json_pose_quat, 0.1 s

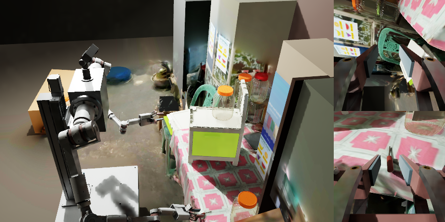R 645 -442 29, 83 26 -50, 30 -95 1, 34. L 491 358 158, 89 43 -16, -5 -26 -97, 38. Base. Head -11 43. Camera 356 -1480 1467, 8 82 -56, 100 -9 0
{"right": {"position": [0.645, -0.442, 0.029], "rotation": [0.074, -0.855, -0.132, -0.497], "gripper": 0.034}, "left": {"position": [0.491, 0.358, 0.158], "rotation": [0.510, -0.684, 0.334, -0.401], "gripper": 0.038}, "base": [0.000, 0.000, 0.000], "head": [-0.192, 0.748]}

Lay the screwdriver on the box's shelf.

{"right": {"position": [0.650, -0.437, 0.022], "rotation": [0.075, -0.854, -0.136, -0.497], "gripper": 0.027}, "left": {"rotation": [0.510, -0.684, 0.334, -0.402], "gripper": 0.037}, "base": [0.000, 0.000, -0.001]}
